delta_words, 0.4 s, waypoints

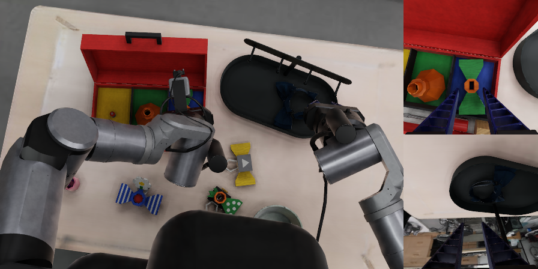R 277 1105 274, 5 89 46, -99 0 11, 33. L -41 1177 274, -7 86 51, 99 0 14, 43. Camera 1222, 0 98 18, 100 0 0

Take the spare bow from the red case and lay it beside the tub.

R tipaway 0 open 1 L down 16 away 8 tipaway 0 close 1
